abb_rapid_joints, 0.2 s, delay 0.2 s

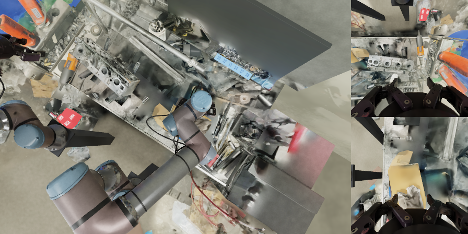R joints 71 -83 106 -108 -92 69, 503 -327 163, -9 -1 -100, 99 4 -9, 87. L joints 72 -127 113 -104 -81 -15, 371 339 421, 51 -1 -86, 1 100 -1, 88. Camera 362 -325 1170, 10 7 -99, 54 -84 0
T_ROB_R: MoveAbsJ [70.7,-83.2,105.7,-107.8,-92.0,69.4], vmax, fine, tool0;
T_ROB_R: g_MoveTo 87.3;
T_ROB_L: MoveAbsJ [72.0,-127.4,112.6,-103.6,-81.4,-15.0], vmax, fine, tool0;
T_ROB_L: g_MoveTo 87.6;

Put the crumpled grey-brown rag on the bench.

T_ROB_R: MoveAbsJ [69.7,-80.1,106.1,-110.4,-92.5,87.2], vmax, fine, tool0;
T_ROB_R: g_MoveTo 87.6;
